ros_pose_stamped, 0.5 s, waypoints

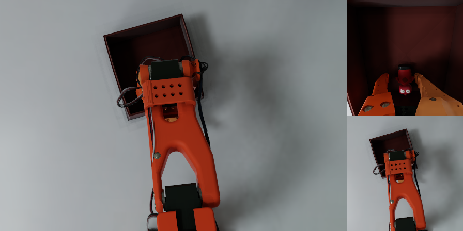R 230 40 15, 1 0 -100, 31 -95 0, 35. Camera 172 42 577, 4 -4 -100, 4 -100 4
pose: {position: {x: 0.2300, y: 0.0402, z: 0.0152}, orientation: {x: -0.988, y: -0.154, z: -0.003, w: 0.001}}
gripper: {position: 0.0345}

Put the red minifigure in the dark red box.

pose: {position: {x: 0.2333, y: 0.0491, z: 0.0664}, orientation: {x: -0.987, y: -0.161, z: -0.003, w: 0.002}}
gripper: {position: 0.0358}
